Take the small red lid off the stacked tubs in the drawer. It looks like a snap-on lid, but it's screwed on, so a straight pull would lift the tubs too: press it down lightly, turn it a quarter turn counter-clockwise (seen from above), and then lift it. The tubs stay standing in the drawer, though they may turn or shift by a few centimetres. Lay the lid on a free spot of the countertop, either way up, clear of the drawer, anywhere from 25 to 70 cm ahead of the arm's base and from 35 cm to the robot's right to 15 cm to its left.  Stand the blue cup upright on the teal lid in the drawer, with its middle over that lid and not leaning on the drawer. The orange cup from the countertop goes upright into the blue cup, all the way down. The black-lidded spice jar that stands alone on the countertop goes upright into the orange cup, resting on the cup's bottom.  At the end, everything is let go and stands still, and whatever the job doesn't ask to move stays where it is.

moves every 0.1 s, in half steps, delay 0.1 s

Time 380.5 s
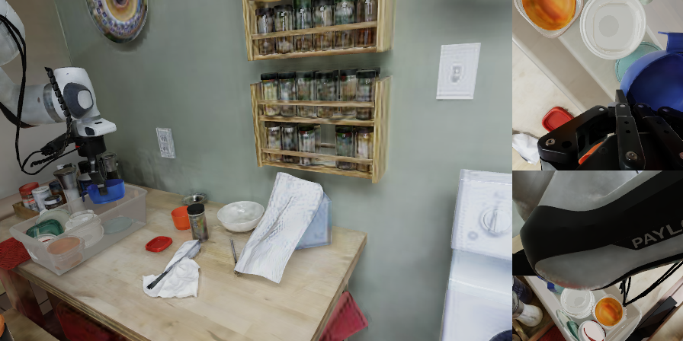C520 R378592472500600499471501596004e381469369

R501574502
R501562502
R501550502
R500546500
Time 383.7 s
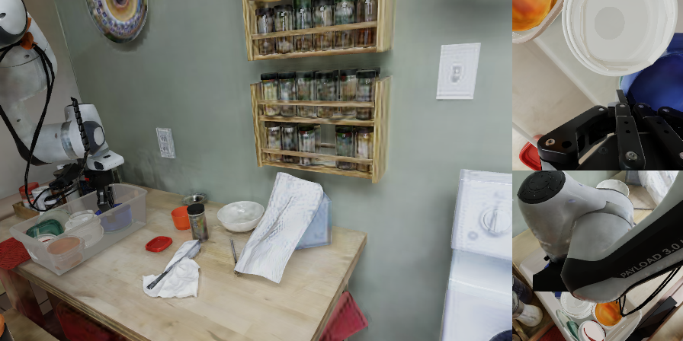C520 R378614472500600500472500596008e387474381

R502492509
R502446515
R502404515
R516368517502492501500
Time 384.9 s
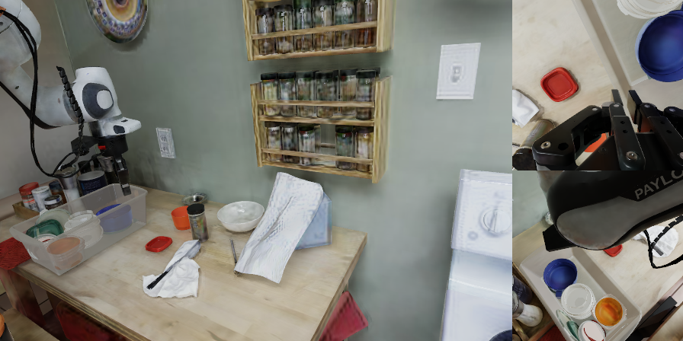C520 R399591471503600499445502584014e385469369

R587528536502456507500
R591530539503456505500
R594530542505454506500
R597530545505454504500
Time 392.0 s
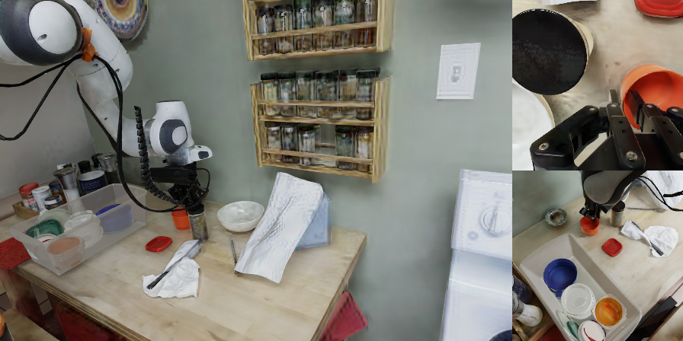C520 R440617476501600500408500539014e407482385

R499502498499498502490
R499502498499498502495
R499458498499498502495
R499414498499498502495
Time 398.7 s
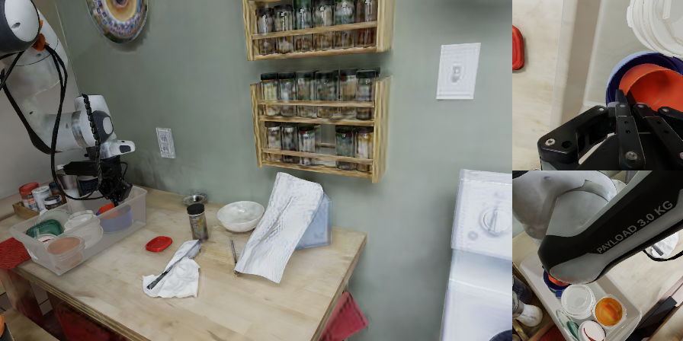C520 R383609480501600498408502538004e390476384

R493512510
R493508510
R493506510
R493506508
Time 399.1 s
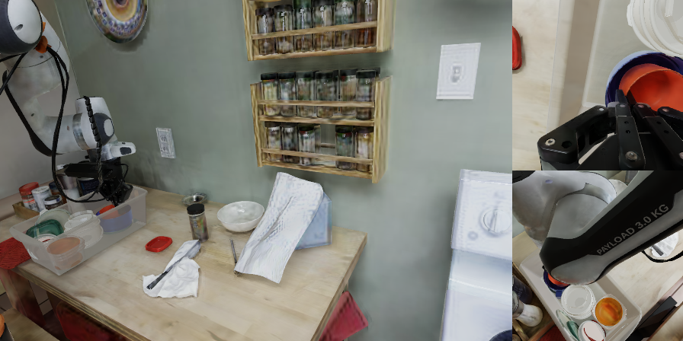C520 R383610481501600498408501538004e390477385

R496506505
R499504502
hold
hold
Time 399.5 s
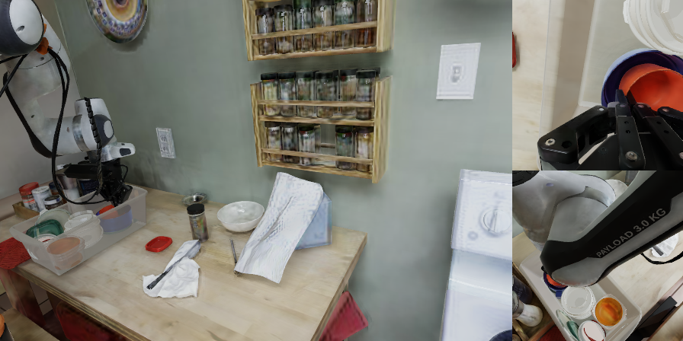C520 R382611482500600500408500539004e390477386

hold
R500500500500500500514
R500500500500500500508
R500500500500500500507
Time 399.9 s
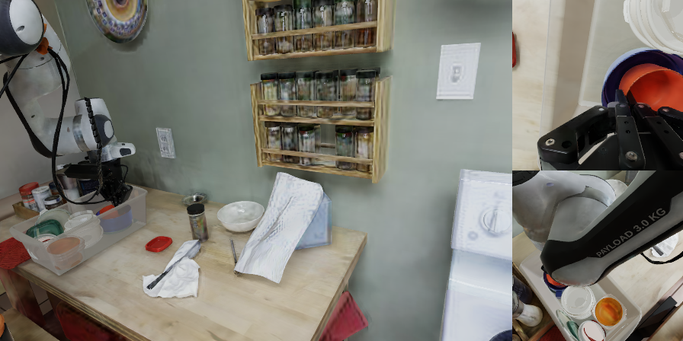C520 R382611482500600500408500539012e390477386

R500498500
R500454500
R502412499
R521374492
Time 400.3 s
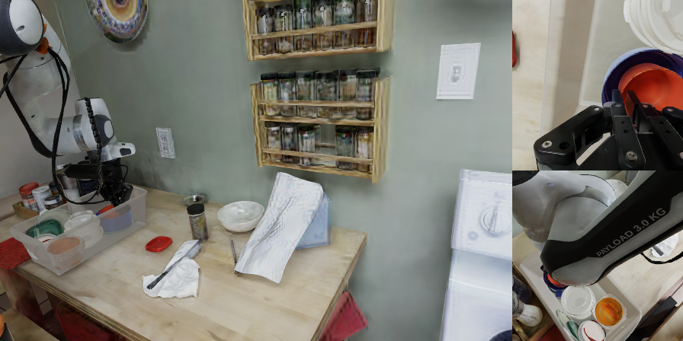C520 R382610482501600500408500539011e389477385

R537350480
R560370468
R575404458495496503500
R578438454494496505500
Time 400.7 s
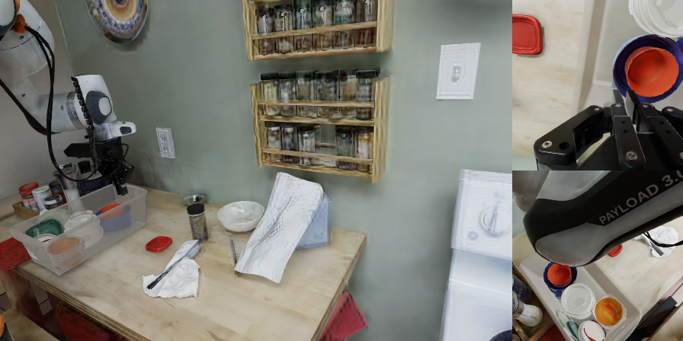C520 R389593482502600502409501541011e387472376

R580468449494494505500
R582486447494494507500
R581492445494494505500
R580492447496496505500
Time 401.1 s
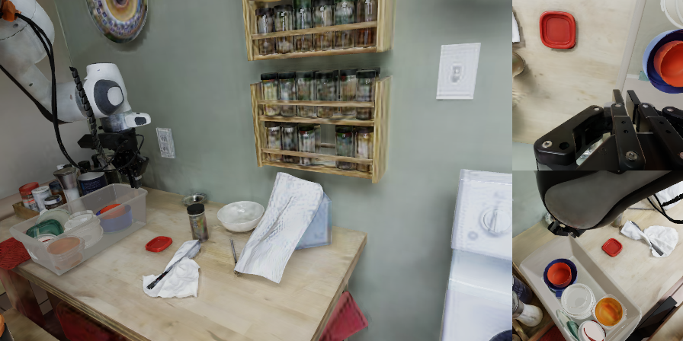C520 R404589477502600501409501541011e387470371

R580490449496496505500
R579488452498494506500
R580488455498494506500
R580490455501494504500
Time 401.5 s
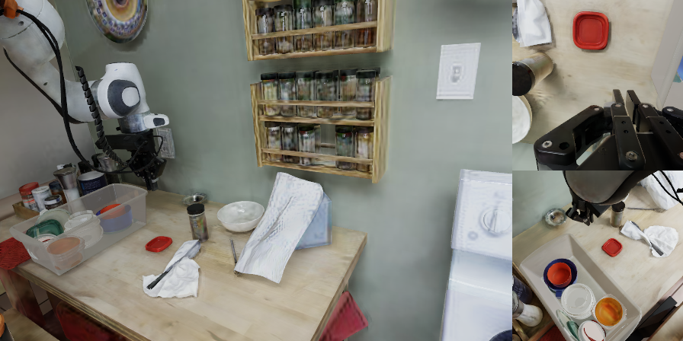C520 R416590472502600500409502541011e389469369

R580490457501496504500
R578490456501496504500
R578490461501494504500
R573492463503494505500
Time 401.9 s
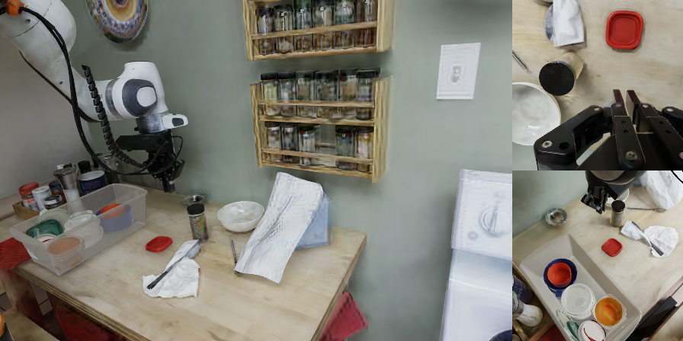C520 R432590466502600499409502541011e391469368

R550490473503494505500
R542492479503494505500
R532492484503494505500
R529492488503494505500
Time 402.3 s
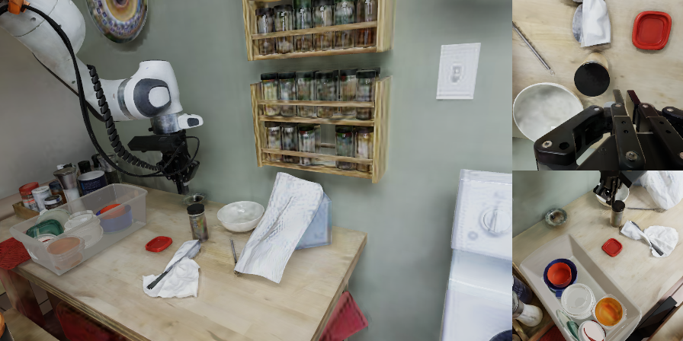C520 R441590462502600499409503541011e393469367

R528492490503496505500
R525492493503496505500
R520492496503496505500
R517492499502494507500
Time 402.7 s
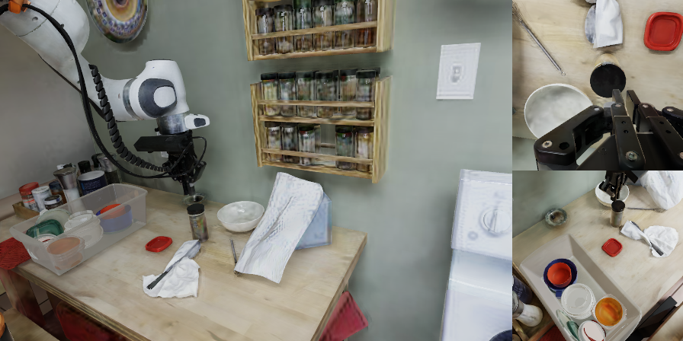C520 R445590459503600498409503541011e394469367

R516494501502494507500
R516494503504494507500
R516494503504496507500
R511494505505496506500
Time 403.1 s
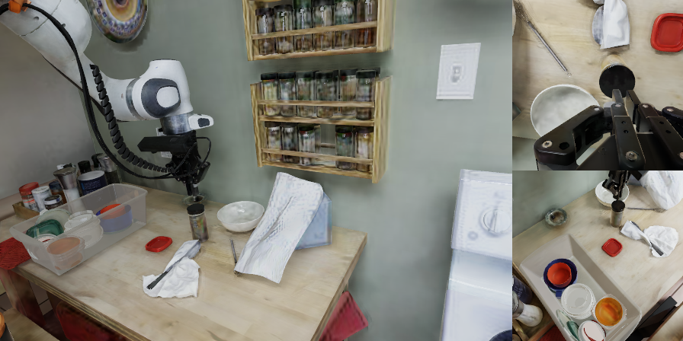C520 R448590458502600498409503540011e394469366

R506494508503496505500
R501494511503494505500
R499494510503494505500
R499494510503494505500
R499494510503494505500
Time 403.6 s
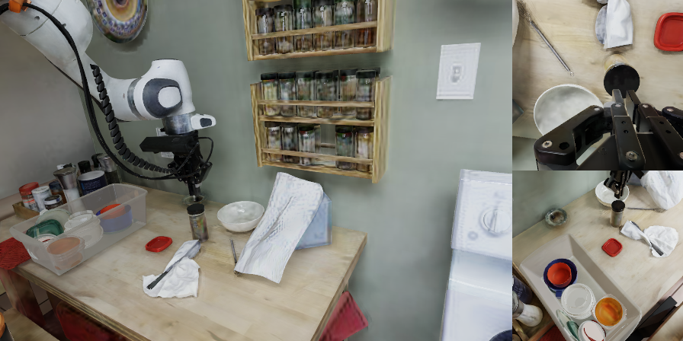C520 R449590458502600499409502540011e394469366

R499494510503496505500
R500496508
R501498504
hold
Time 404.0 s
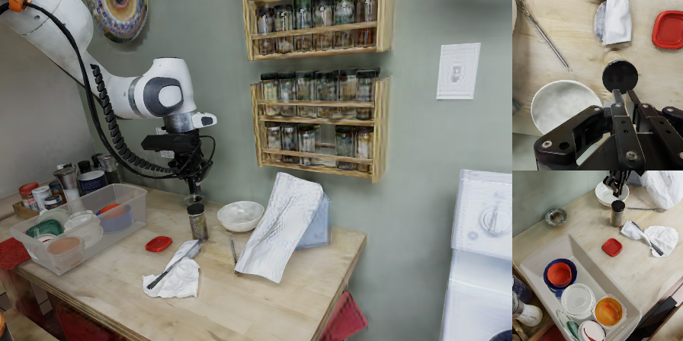C520 R449589459501600501408501539011e395469366

hold
R496502499
R497500497
R497498497
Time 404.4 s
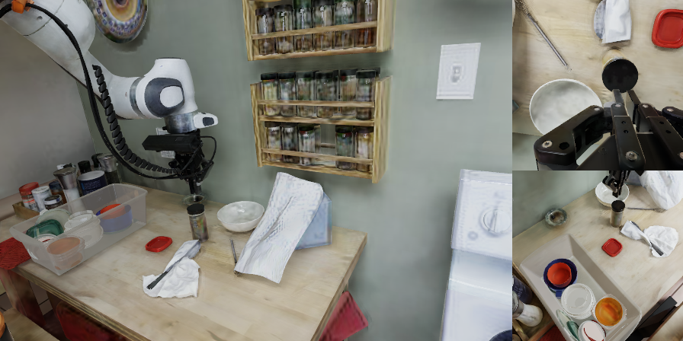C520 R449590459500600501408500538011e395469367

R497498497
R499498498
hold
hold
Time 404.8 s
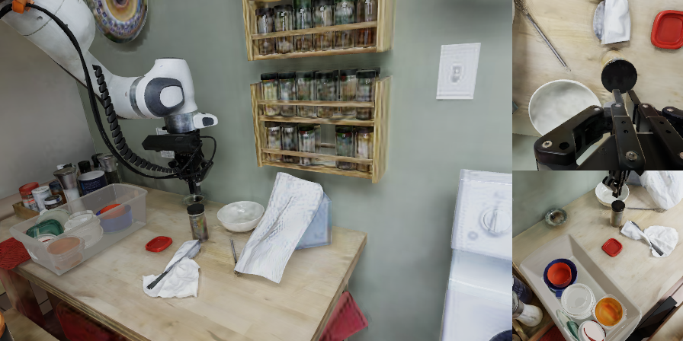C520 R449590459500600500408500538011e395469367

R499506496500502500540
R497512495500502500540
R493538488500502500540
R491556481500500500540
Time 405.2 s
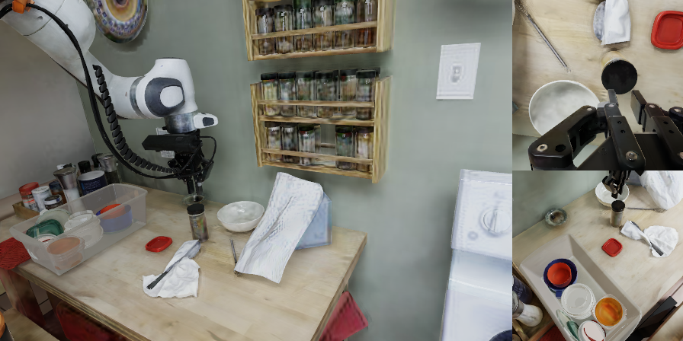C520 R449590459500600500408500538027e395470367

R491562481500500500540
R496562486502502499532
R500556494503500497523
R503548497504500495514
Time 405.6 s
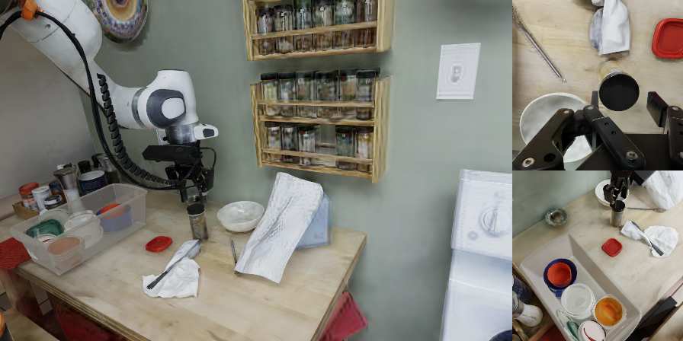C520 R447597457497600498408498538061e397471369

R505542497504500495506
R507536498504500493500
R507532496504500493500
R507530496502500492500
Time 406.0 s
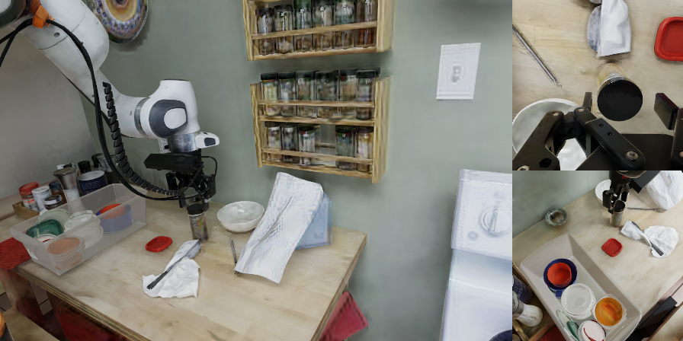C520 R447603457496600499408497538071e400472371

R508528494502500492500
R510528495502500492500
R510522495502502492500
R510518495502502492500
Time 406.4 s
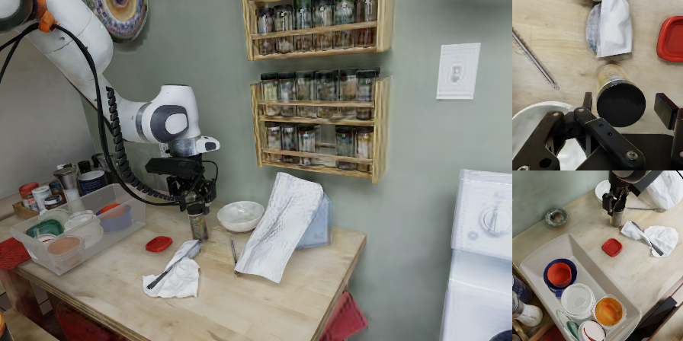C520 R447606457496600499408497538071e401473372

R508512494503502490500
R508510494503502490500
R508508494503502490500
R508508494502502492500
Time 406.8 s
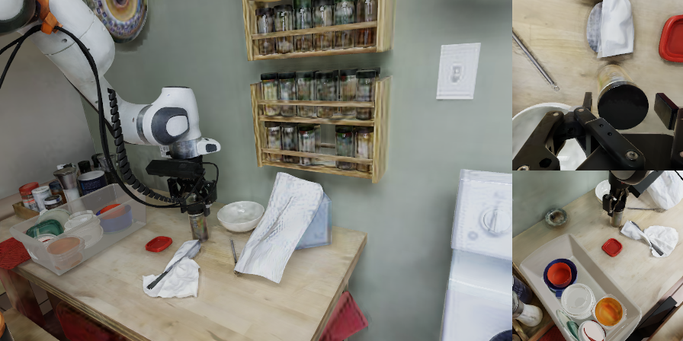C520 R447607457497600499408497538071e401473372

R504506495502502494500
R501504496
hold
hold
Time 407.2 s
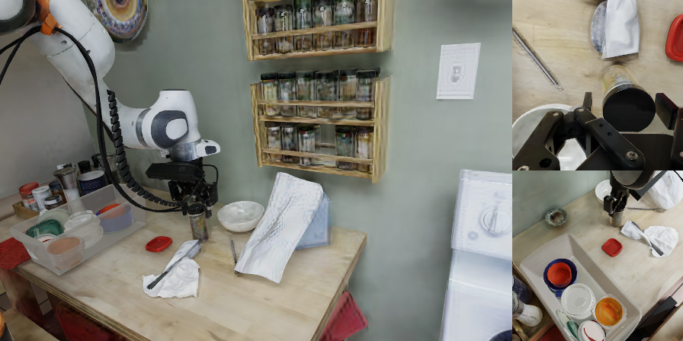C520 R448608457499600500408499539071e401473373

R498496499
R501494498
R501494498
R501494498
R501496498
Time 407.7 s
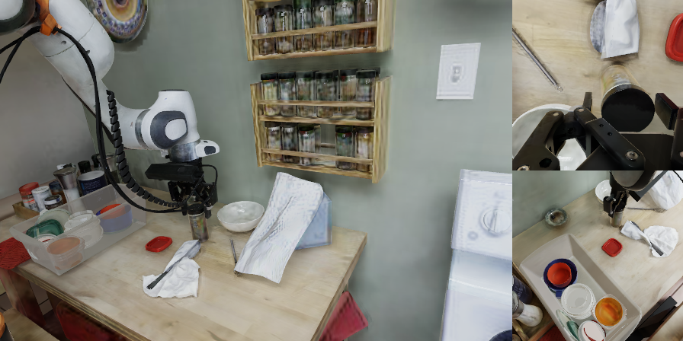C520 R448608457500600500408500539071e401473373

R499496498
hold
hold
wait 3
R498500499500498500460
